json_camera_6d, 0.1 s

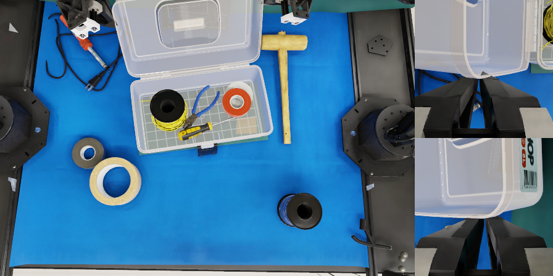R 125 -305 694, -55 6 84, -11 -99 0, 0. L -204 -249 671, 46 23 86, 17 93 -34, 0. Camera 793, 5 -20 -98
{"right": {"position": [0.125, -0.305, 0.694], "rotation": [-0.830, 0.088, -0.550, -0.105, -0.994, 0.000], "gripper": 0.000}, "left": {"position": [-0.204, -0.249, 0.671], "rotation": [0.873, -0.301, -0.384, 0.170, 0.925, -0.339], "gripper": 0.000}}

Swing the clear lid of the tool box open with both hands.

{"right": {"position": [0.109, -0.292, 0.687], "rotation": [-0.803, 0.112, -0.586, -0.140, -0.990, 0.003], "gripper": 0.000}, "left": {"position": [-0.192, -0.252, 0.663], "rotation": [0.854, -0.302, -0.424, 0.160, 0.928, -0.338], "gripper": 0.000}}
